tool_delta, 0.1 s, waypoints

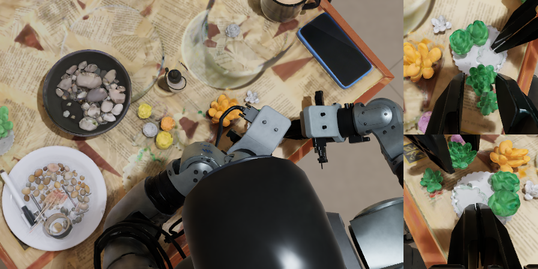R 138 884 140, -86 51 -7, -9 -1 100, 0. L 94 856 119, 30 85 43, 82 0 -57, 28. Camera 913, 0 99 15, 100 0 0

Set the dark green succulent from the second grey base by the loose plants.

R494496502500497503500 L501500497500501500489
